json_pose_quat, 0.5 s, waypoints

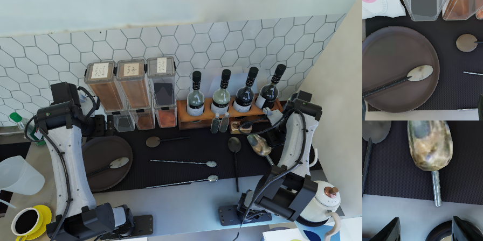R 212 -362 192, 14 -6 -99, 15 -99 8, 43. L 273 275 301, 43 0 -90, -1 -100 -1, 98. Camera -126 10 888, 56 -3 -82, -10 -99 -3
{"right": {"position": [0.212, -0.362, 0.192], "rotation": [0.034, 0.994, 0.080, 0.070], "gripper": 0.043}, "left": {"position": [0.273, 0.275, 0.301], "rotation": [0.002, -0.975, 0.006, -0.223], "gripper": 0.098}}

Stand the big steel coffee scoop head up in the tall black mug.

{"right": {"position": [0.179, -0.414, 0.049], "rotation": [0.067, 0.985, 0.159, 0.005], "gripper": 0.042}}
